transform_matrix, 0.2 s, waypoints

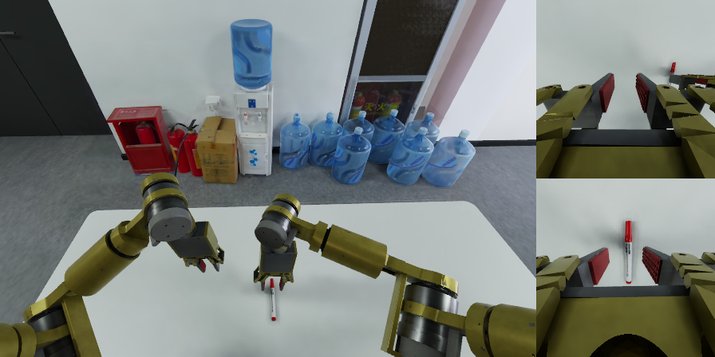R 407 -15 58, -5 7 -100, 4 -100 -8, 48. L 415 159 162, 10 -8 -99, 4 -100 9, 31. Base. Camera 60 1 827, 73 -1 -68, 0 -100 0
right matrix: 0.998 0.038 -0.051 0.407 0.041 -0.996 0.074 -0.015 -0.048 -0.076 -0.996 0.058; gripper: 0.048
left matrix: 0.994 0.037 0.105 0.415 0.046 -0.995 -0.084 0.159 0.101 0.088 -0.991 0.162; gripper: 0.031
base: 0.000 0.000 0.000

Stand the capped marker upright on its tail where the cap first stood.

right gripper: 0.049
left matrix: 0.994 0.038 0.105 0.415 0.047 -0.995 -0.084 0.159 0.101 0.088 -0.991 0.162; gripper: 0.032
